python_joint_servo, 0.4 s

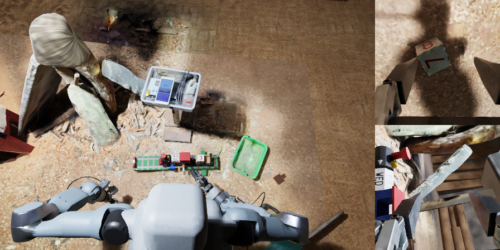R joints -64 33 -43 103 -50 -10 46, 289 -46 287, 71 71 0, 12 -12 98, 57. L joints 106 -5 -11 -98 -62 30 20, 99 420 102, -16 -25 -96, -40 -87 29, 65. Camera 25 -30 1568, 40 1 -92, 3 -100 0
right.servo_j([-1.111, 0.572, -0.755, 1.795, -0.876, -0.182, 0.807])
right.gripper.move(0.057)
left.servo_j([1.856, -0.089, -0.187, -1.710, -1.079, 0.531, 0.343])
left.gripper.move(0.065)

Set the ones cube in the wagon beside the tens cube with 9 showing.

right.gripper.move(0.058)
left.servo_j([1.469, -0.160, 0.159, -1.750, -1.373, 0.744, -0.049])
left.gripper.move(0.066)
